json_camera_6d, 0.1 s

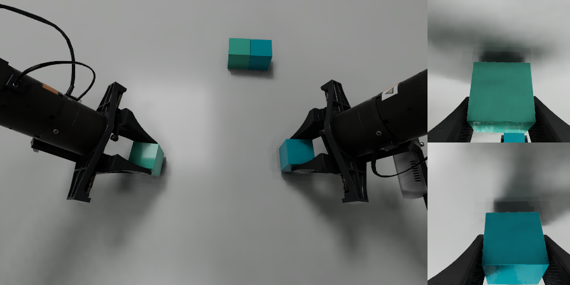R 134 19 357, -44 34 83, -3 92 -39, 40. L -106 21 352, 61 39 69, 11 -91 41, 40. Camera 495, -2 -83 -55
{"right": {"position": [0.134, 0.019, 0.357], "rotation": [0.897, 0.198, 0.396, -0.029, 0.919, -0.393], "gripper": 0.040}, "left": {"position": [-0.106, 0.021, 0.352], "rotation": [-0.788, 0.175, 0.591, 0.107, -0.905, 0.412], "gripper": 0.040}}

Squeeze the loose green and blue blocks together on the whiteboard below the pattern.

{"right": {"position": [0.112, -0.016, 0.366], "rotation": [0.895, 0.202, 0.397, -0.035, 0.921, -0.388], "gripper": 0.000}, "left": {"position": [-0.040, -0.022, 0.359], "rotation": [-0.784, 0.204, 0.586, 0.049, -0.921, 0.386], "gripper": 0.000}}
